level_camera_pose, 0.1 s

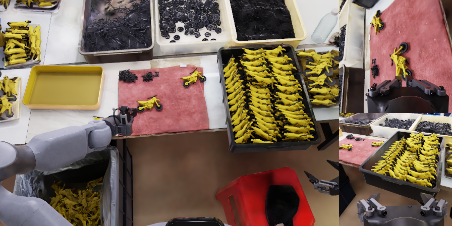R 469 938 283, -33 59 74, 91 0 41, 90. L -161 1079 577, 34 66 66, 0 71 -71, 10. Camera 1145, -2 89 46, 100 2 0
R617735321467559574591500541090 L460770394534566566500571429010

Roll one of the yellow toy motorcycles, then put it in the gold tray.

L460769397535572560501564423019
